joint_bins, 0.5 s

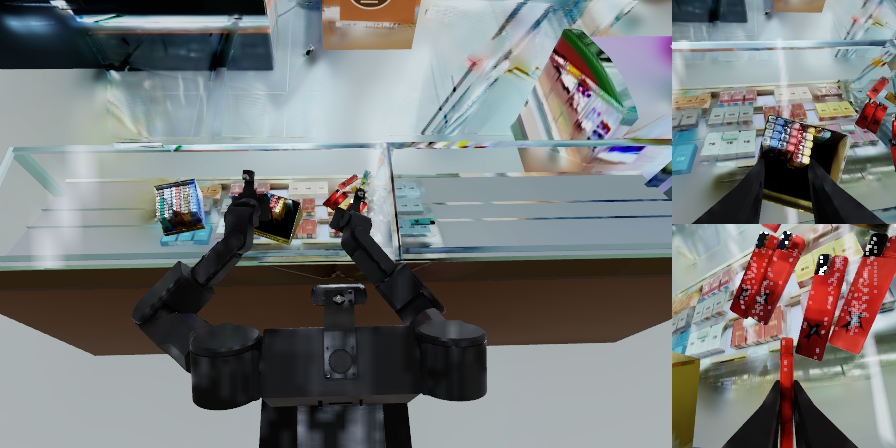R joints -31 4 40 -86 -41 -57 58, 513 -26 33, 51 25 -82, -22 -89 -40, 9. L joints 35 -38 -41 111 42 41 -62, 510 208 179, 76 -14 -64, -12 -99 7, 33. Camera -146 20 1181, 49 -2 -87, -3 -100 1

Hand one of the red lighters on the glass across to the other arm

163 149 68 111 72 195 107 0 128 128 128 128 128 128 128 87
